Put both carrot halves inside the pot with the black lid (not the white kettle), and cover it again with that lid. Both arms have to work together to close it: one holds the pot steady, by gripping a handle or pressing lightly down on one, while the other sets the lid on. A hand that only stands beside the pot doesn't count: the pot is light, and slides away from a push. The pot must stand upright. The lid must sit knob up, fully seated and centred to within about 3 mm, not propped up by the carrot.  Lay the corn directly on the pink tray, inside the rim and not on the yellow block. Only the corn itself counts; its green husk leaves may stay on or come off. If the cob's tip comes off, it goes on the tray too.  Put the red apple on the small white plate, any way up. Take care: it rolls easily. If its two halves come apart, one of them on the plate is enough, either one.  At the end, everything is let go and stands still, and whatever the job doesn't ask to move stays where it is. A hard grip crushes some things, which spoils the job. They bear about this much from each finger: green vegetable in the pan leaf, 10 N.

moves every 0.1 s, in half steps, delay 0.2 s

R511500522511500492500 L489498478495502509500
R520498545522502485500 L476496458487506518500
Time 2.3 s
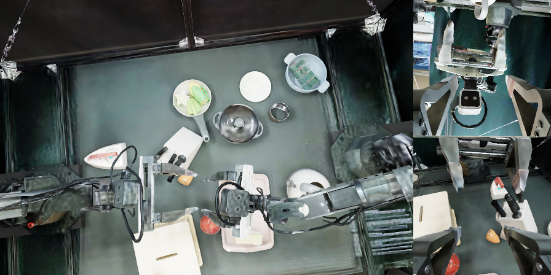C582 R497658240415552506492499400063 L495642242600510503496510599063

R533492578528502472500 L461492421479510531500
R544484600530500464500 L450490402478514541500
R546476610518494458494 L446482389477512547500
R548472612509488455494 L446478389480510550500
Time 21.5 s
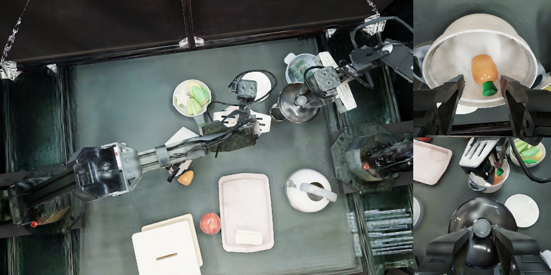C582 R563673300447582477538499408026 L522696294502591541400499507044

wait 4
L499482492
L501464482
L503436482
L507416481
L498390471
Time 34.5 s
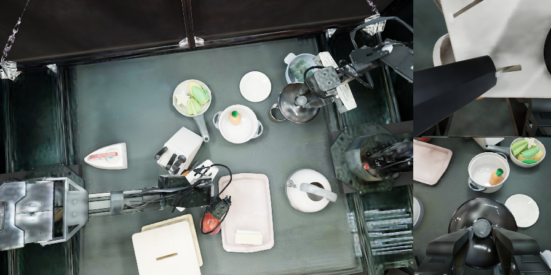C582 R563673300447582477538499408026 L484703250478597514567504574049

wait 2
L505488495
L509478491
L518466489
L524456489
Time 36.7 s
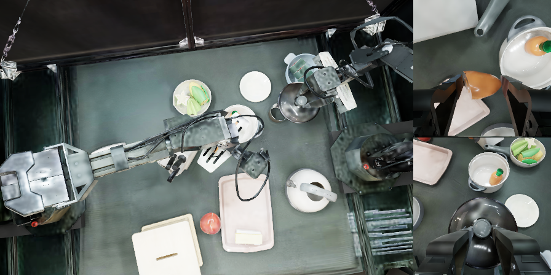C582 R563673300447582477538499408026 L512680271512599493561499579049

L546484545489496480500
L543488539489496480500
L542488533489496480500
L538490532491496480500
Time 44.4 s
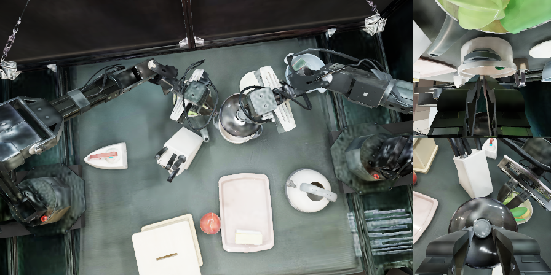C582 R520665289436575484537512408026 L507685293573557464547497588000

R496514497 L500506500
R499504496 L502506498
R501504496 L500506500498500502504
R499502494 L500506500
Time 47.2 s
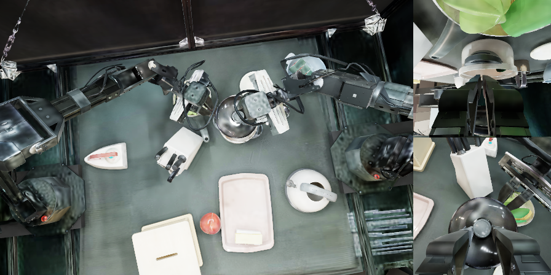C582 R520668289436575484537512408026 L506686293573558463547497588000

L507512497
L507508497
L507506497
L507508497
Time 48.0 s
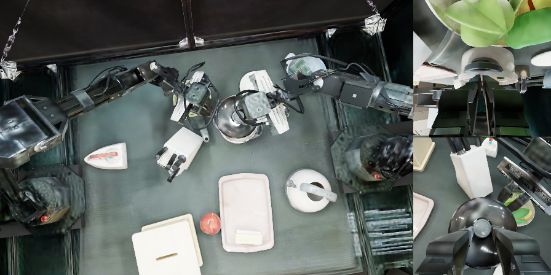C582 R520668289436575484537512408026 L506689293572558463546499589000

L505508497
L507506497
L505508497
L505508497
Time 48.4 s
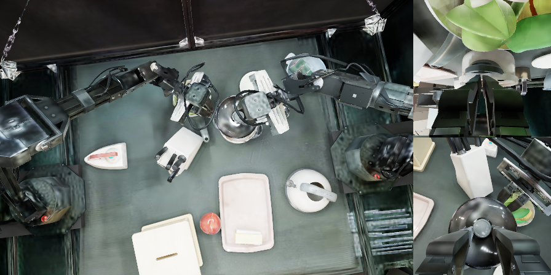C582 R520668289436575484537512408026 L506689293572559463546500589000

L505508497496500501500
L505510497
L505508497
L507506497
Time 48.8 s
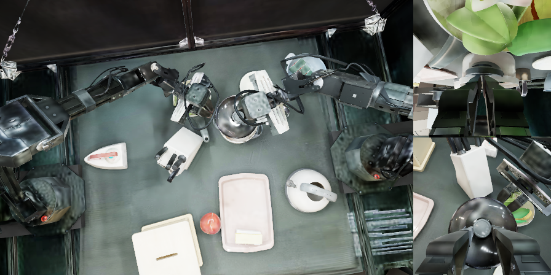C582 R520668289436575484537512408026 L506690293571559462546501589000

L507504497
L507506497
L507506497
L500500500500500500500
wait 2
L503498496
hold
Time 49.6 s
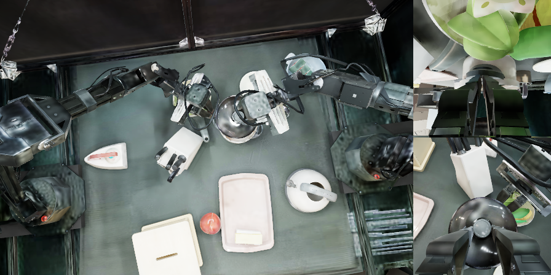C582 R520668289436575484537512408026 L506691293571559462546501589000

R500510500498500498490 L503502496
R502524502497500495490 L503502496
R504538501495500491490 L503502496
R506542501494500489490
R508544499494500489490 L503502496
R507544497494500489490 L503504496
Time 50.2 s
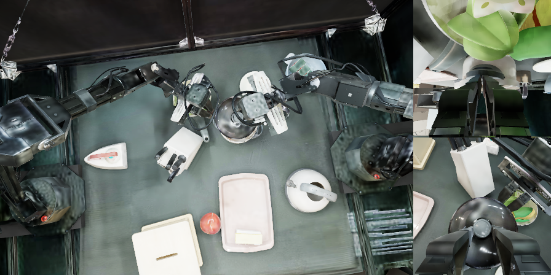C582 R520672289439577482538509408026 L506691293571559462546501589000

R506540499494500489490 L503504496
R508542499494500489490 L503502496
R506528499495500491490 L503502496
R506522501497502493490
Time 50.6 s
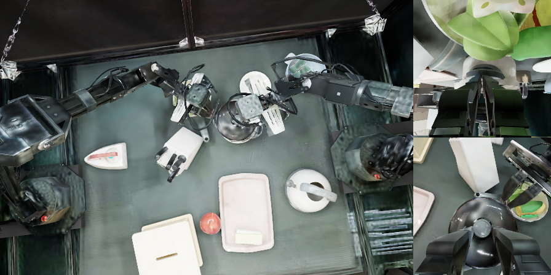C582 R521678288443580480538504408026 L506691293571559462546501589000

R506520501497500495490 L501502496
R506520501497500495490 L500504498
R506518501497500495490
R506520501497502493490
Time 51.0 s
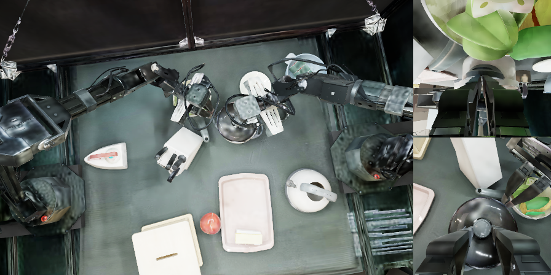C582 R521680288444580479539503408026 L506691293571559462546500589000

R508518501497502493490
R506520501497500493490
R506518501
R506518501497500495490 L501506496
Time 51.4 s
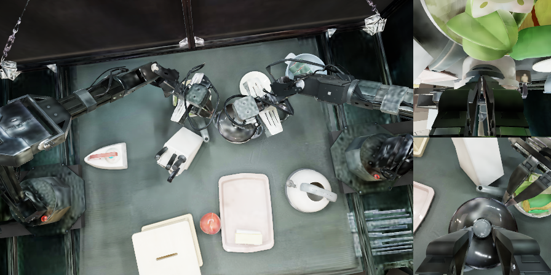C582 R521683288446581478539501408026 L506691293571559462546500589000

R504516503 L499510496498500502500
R504514501 L498510498
R506510501 L498508498
R508510503 L498506498
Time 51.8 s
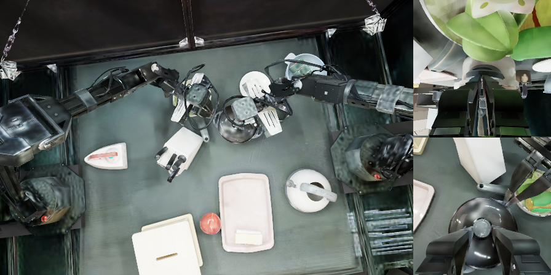C582 R521684288447582477539500408026 L506691293572559462546501589000

R506508503 L498506498
R508510503 L498506498
R506508503 L498506498
R506508503 L499508496
R506508503 L498506498
R508510501 L499508496
R506508503 L499508496
R505508505 L498506498
R506508503 L499508496
R506508503 L499506496
R506508503 L498506498
R506508503 L498506498
R506508503 L498508498
R506508503 L498506498
R504506501 L498506498
R504506501 L498506500
R504504503 L498508498
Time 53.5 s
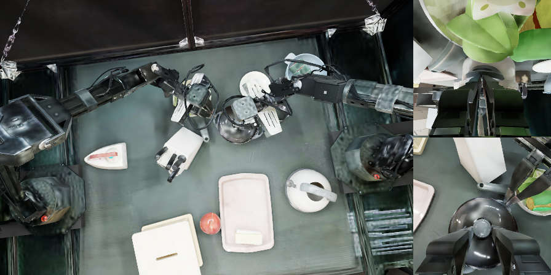C582 R522684288447582477538499408026 L506691293572558462546501589000

R504504503 L498508500
R504506501 L498508498
R504504501 L498506498
R504504501 L498506498
R504504503 L498506498
R504504503 L498506498
R502504502 L498506498
R504504501 L500494498500500500500
R502504500 L504480503503500496500
R502504500 L510480501
R504504503 L516480498
R504504503 L516480498
R504504503 L514486498
R504504501 L510496498500500500500
R502504502 L511498496
R504504501 L511500496
R504504499 L509504495
R502504500 L507508493498502502500
R502504500 L507506493
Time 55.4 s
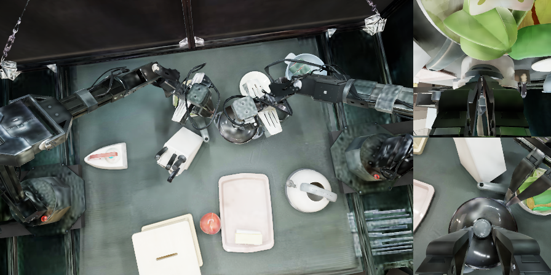C582 R522685288447582477538499408026 L507691293572558463545501589000

L507506493
R502504502 L507504493
R502504500 L507506493
R502504500 L507506493
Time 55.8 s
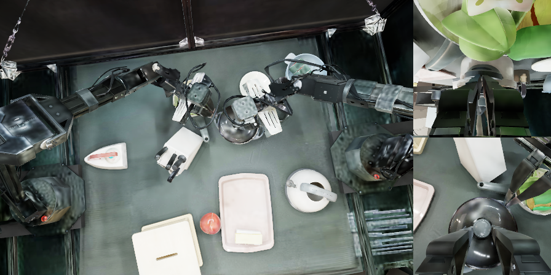C582 R522685288447582477538499408026 L507691294572558462546501589000

L507506493
L507504493
L507504493
R502504500 L505506493
L507504493
R502504500 L505504495
L505502497500500500500
R502504498 L504500499
L502498500
R500492502
R496484501502500502490
R492474501503500507490
R490466500505500509490
R490456500506500511490
R492452501506500513490
R492456499504500513490
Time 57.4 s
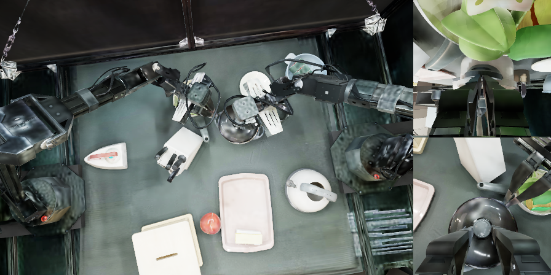C582 R522683288446581478539501408026 L507691294572558462546501589000

R492460497504502511490
R494464497505502509490
R496466497503502509490
R496466497503500509490
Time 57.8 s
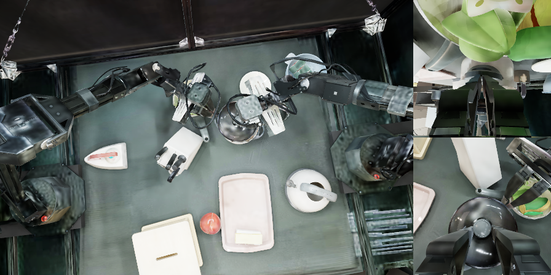C582 R521678289443580481539505408026 L507691294572558462546502589000

R495466495503500509490
R495472495503500507490
R496478497
R495482495
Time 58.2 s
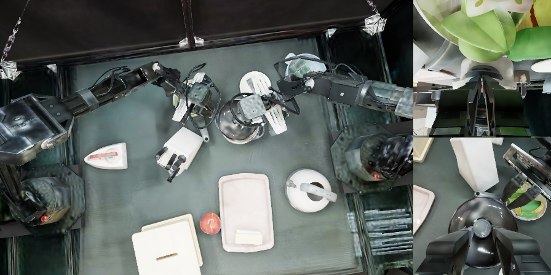C582 R521675289441578482539508408026 L507691294572558462546501589000

R495484495
R495484495
R495484495
R495484495
R495484493
R495484493
R495486495
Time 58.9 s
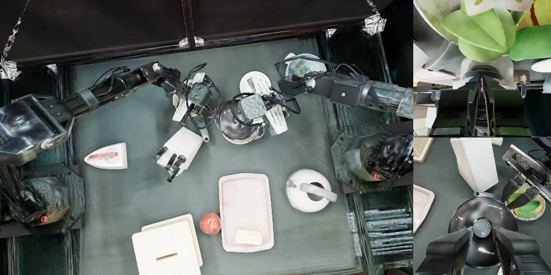C582 R521675289441578482539508408026 L507691294572558462546501589000

R497490495
R497490495
R497490495
R495488495
R495488495
R497492495
R497492495
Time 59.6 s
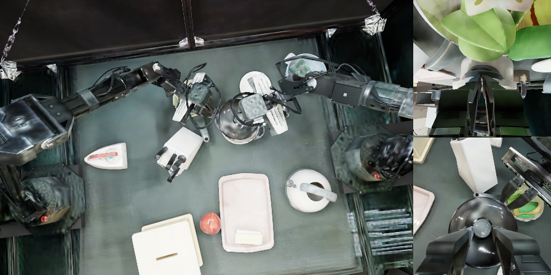C582 R521674289440578482538509408026 L507691294572558462546501589000

R497492495
R497492495
R497494495
R495492495
R497494495
R496492497
R497494495
R496492497
R497494495
R497494495 L504484501503500496500
R497494495 L506472503
R497494495 L512468498505500495500
R496494497 L519466495505500495500
R498494500 L514474498505500495500
R498494498 L508482499
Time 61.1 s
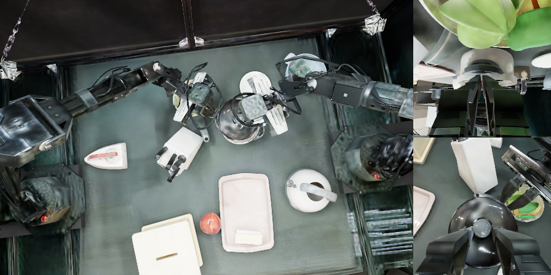C582 R521674288440578482538509408026 L509688293573557463546500589000

R498496500 L501488504
R498496500 L501488508
R498496500 L501486508
L501488506
R498496500 L501488506
L501488506
L501488506
L499490508
L501490506
L499492506
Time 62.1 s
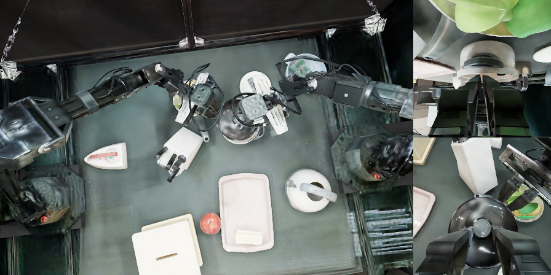C582 R521673288440578482538509408026 L510687292573557463546499589000

R498496500 L499494504
L499496504
L499496504
L499498504
L499496506
L497498504
L499496504
L499498504
L499498504
L499498504
L497498504
L499498504
hold
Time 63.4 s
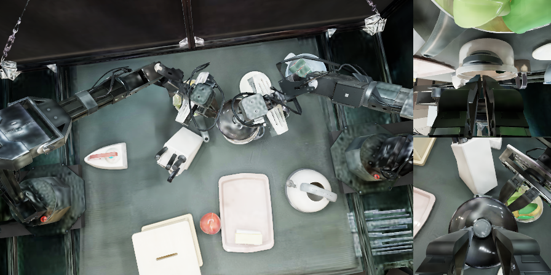C582 R521673288439578482538509408026 L510686292574557463546498589000

hold
L497498504
L496502501
L491506503498500500500
L491512503
L490520500497500504500
L490524500
L490526499495500505500
L490526499495500505500
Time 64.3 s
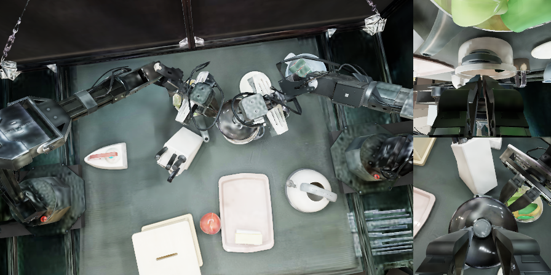C582 R521673288439578482538509408026 L510686292574556463546498589000

L490524499
L490522500
L492522499
L490524499
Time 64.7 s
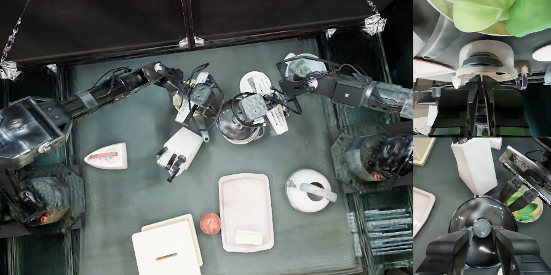C582 R521673288439578482538509408026 L510687292573557462546499589000

L492522499
L490524499495500505500
L490524499495500505500
L492524499
L492524499
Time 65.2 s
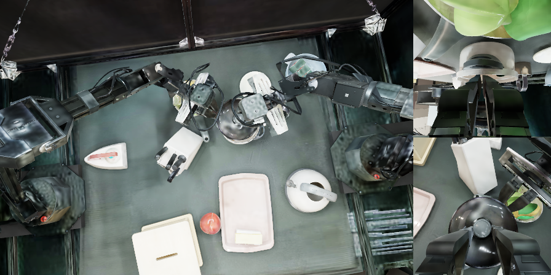C582 R521673288439578482538509408026 L510688292573557462547499589000

L492524499
L490522500
L492520499
L492522501
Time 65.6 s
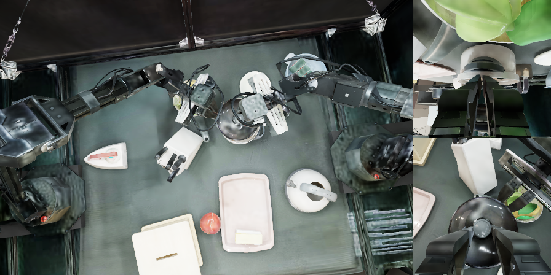C582 R521673288439578482538509408026 L510689292573557462547500589000

L492524499495500505500
L490524499495500505500
L492522499
L492518501
L492520499
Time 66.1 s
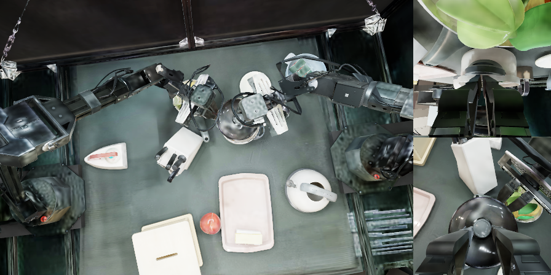C582 R521673288439578482538509408026 L509690292572557461547501588000

L492520499
L492522499
L492522499
L492522501
L492524499
L500500500500500500500
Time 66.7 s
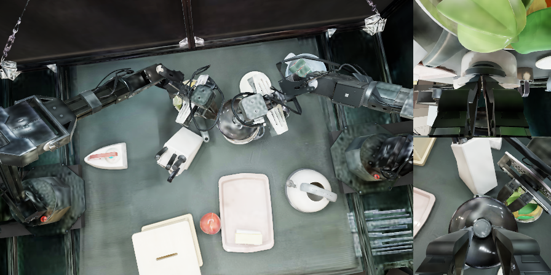C582 R521673288439578482538509408026 L510691292572557461546502589000

L500500500
hold
L498504500
L498506500
L498508502
L498508500
L496510497498500502500
L496512497
L496514497
L496514497
L494518497
L495520495
L495520495497502504500
L493522495495502505500
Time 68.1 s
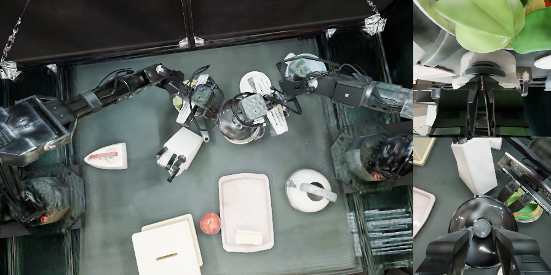C582 R521673288439578482538509408026 L510691292573556462546501589000

L493522495497502506500
L500500500500500500500
L500500500
hold
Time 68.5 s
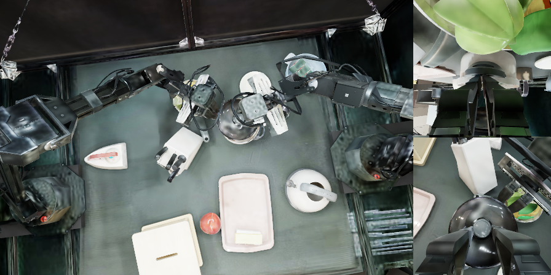C582 R521673288439577482538509408026 L510691292573556461546501589000

L498504500
L498504500
R504512499498500498490 L498504500
R509522497497502495490 L496504499
R510522498497500495490 L498504498
R510528498495500493490 L496506499
R513532496495500491490 L496506499
R513534496495500491490 L498506498
R513532496495500491490 L496508497
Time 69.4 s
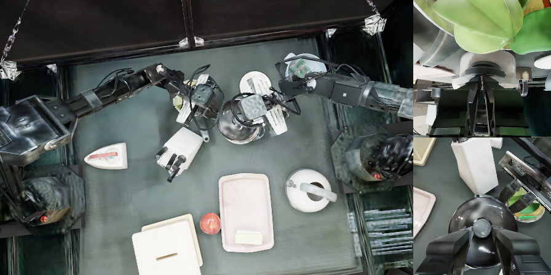C582 R521675288440578481538507408026 L510691292573556462546501589000

R512532498495502491490 L496508497
R512532498495500491490 L496510499498500502500
R512526498497500493490 L497510495
R510522498497500493490 L496510497
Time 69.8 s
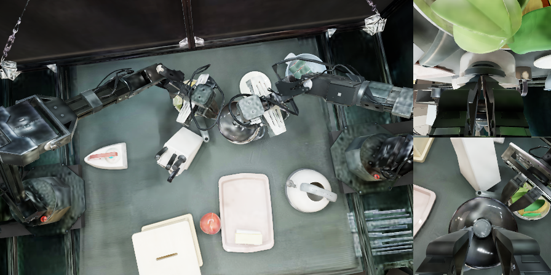C582 R521678288443579480538504408026 L510691292573556462546501589000

R510518498 L496510497
R510516498 L496510497
R509512497 L496510497
R510514498 L494510497
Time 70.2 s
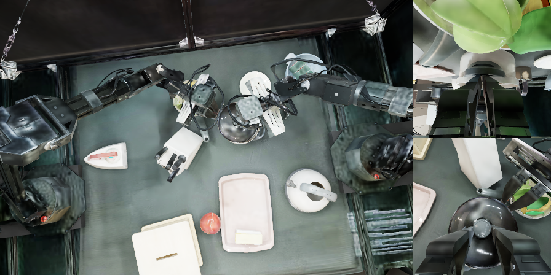C582 R522679288443580480538504408026 L510691292573556462546501589000

R508512499 L497510495
R509512497 L496510497
R509514497 L496510497
R508512499 L496510499
R509512497 L494510499
R509512497 L494510499
R510514500 L496510497
R508512499 L496508499
R508512499 L496508497
R508512499 L496510499
R509512497 L496510497
R508512499 L496510499
R509510497 L496510497
R508510499 L497510495
R508510499 L497510495
R508510499 L497510495
R508510499 L497510495
R509510497 L496510499
R506510499 L496510497
R506508499 L496508499
R506508499 L496508497
R504506499 L496510497
R506508499 L496510497
R510514500 L496508497
R512520502497502495490 L496510497
R512522502497502493490 L496508497
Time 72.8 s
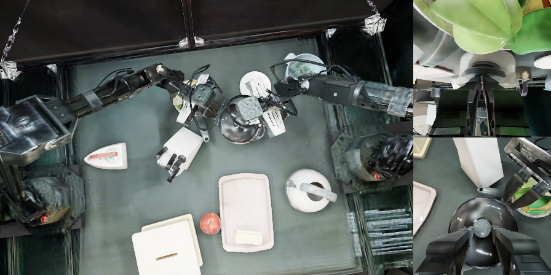C582 R522680287444580479539503408026 L510691292573556462546501589000

R510518501497502493490 L496508497
R510516501 L496510497
R508516501 L496508497
R508516501499502496490 L496508499
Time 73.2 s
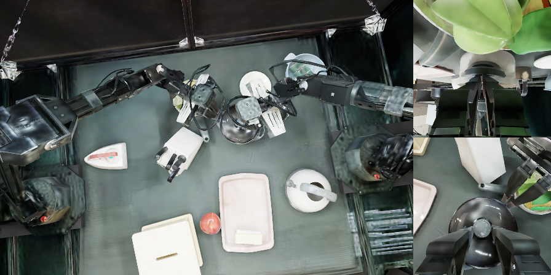C582 R523682287446581478538501408026 L510691292573556462546501589000

R508516499 L496508497
R508516499499500496490 L496508497
R506516499 L496508497
R508516499497500495490 L496508497
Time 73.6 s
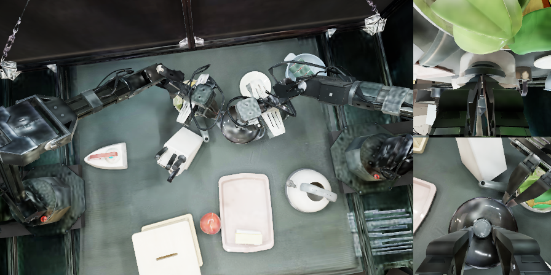C582 R524684287447582478538499407026 L510691292573556462546501589000

R508516499 L494512497
R506512501 L494516497497500504500
R506510501 L495518495
R507510497 L494516497
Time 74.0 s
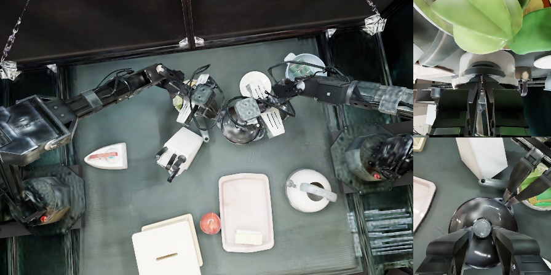C582 R524685287448582477537498407026 L510691292573556462546501589000

R506510499 L494514497
R506510499 L494516497
R507510497 L494516497
R507510497 L494516497
R506510499 L494514497
R506508499 L494514497
R507510497 L494514497
R506510499 L494516497
R509510497 L494514497
R509510497 L495516495
R506510499 L494516497
R507510497 L494514497
R507510497 L494514497
R507510497 L494514497
R506510499 L494516497
R509510497 L494516497
R509510497 L494514497
R506508499 L494514497
R507510497 L496512497
R506508499 L494512497
R506510499 L496512497
R507510497 L496512499
R506510499 L495514495
R506510499 L496512497
R506510499 L494512497
R509510497 L496512497
R506506499 L496508497
R506504499 L496506497
R506504499500498498537 L496506497
R504504501502498498537 L496508497
R504502501500500500531 L496508497
